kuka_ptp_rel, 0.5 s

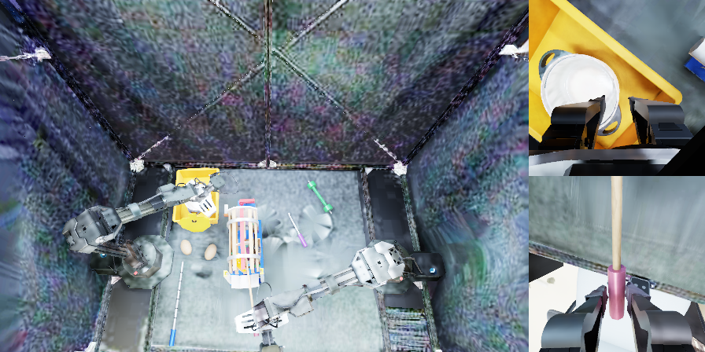R joints 21 26 -26 6 74 -80, -215 30 176, -19 21 -96, 18 -95 -24, 17. L joints 38 -9 37 11 53 -10, 215 251 94, 21 -4 -98, -73 -67 -13, 25. Camera -225 -6 1236, 45 2 -89, 2 -100 -1

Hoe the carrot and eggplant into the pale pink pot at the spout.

R: PTP_REL {A1 -0.16, A2 0.07, A3 -0.15, A4 0.15, A5 0.04, A6 -0.12}
R: GRIP(0.0)
L: PTP_REL {A1 0.81, A2 1.97, A3 2.64, A4 0.68, A5 -4.76, A6 -0.56}
L: GRIP(26.1)
